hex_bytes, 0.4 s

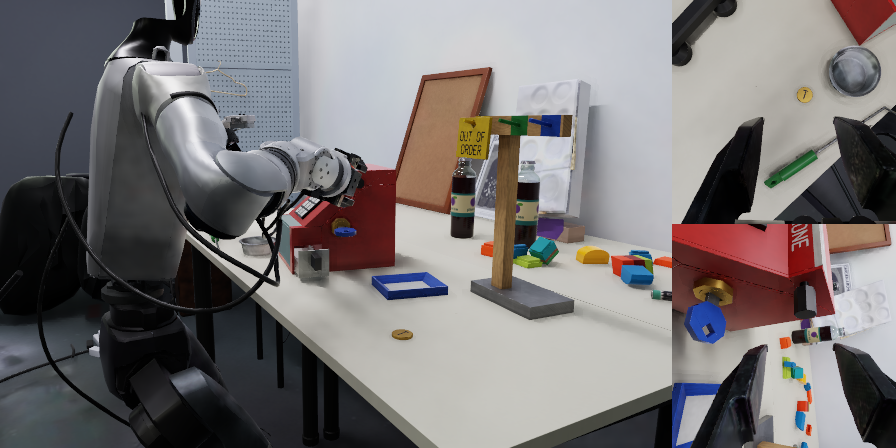R 31 100 834, 40 28 87, 40 -91 11, 46. L -206 107 1154, 54 82 -17, -27 -2 -96, 48. Camera 259, 0 19 98, 100 1 0

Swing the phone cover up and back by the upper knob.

87A80986B54D85054171E80080080080080080069B
